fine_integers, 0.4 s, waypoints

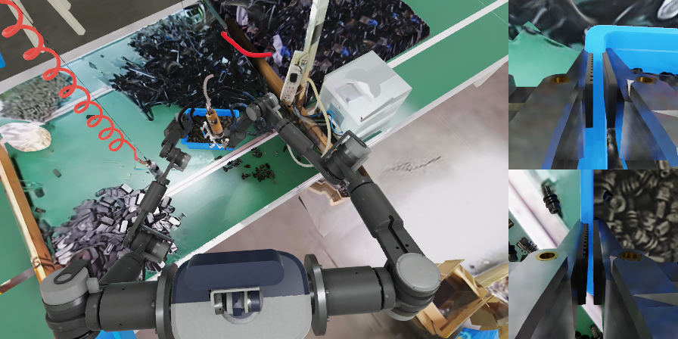R 603 49 72, 13 33 -94, 99 -12 9, 3. L 760 228 66, 79 -9 -61, -9 -100 4, 6. Camera 13 -36 1282, 36 -1 -93, -6 -100 -1
60304,4945,7210,-21816,-19739,-4785,296,75992,22792,6599,27521,-942,13501,593

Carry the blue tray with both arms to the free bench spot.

59572,5111,8933,-21655,-19903,-4843,0,75374,22937,8627,27488,-1067,13476,0
